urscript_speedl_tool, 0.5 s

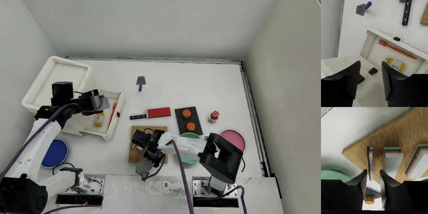R 9 912 246, -3 100 1, -85 -3 52, 23. L -262 744 422, 56 61 55, 23 53 -82, 42. Camera 963, 2 88 47, 100 -2 0

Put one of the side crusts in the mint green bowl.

speedl(in_tool([0.000, 0.000, 0.002, 0.01, 0.00, 0.00]), a=5) # right
rq_move(190) # right
speedl(in_tool([0.000, 0.000, 0.000, 0.00, 0.00, 0.00]), a=5) # left
rq_move(137) # left
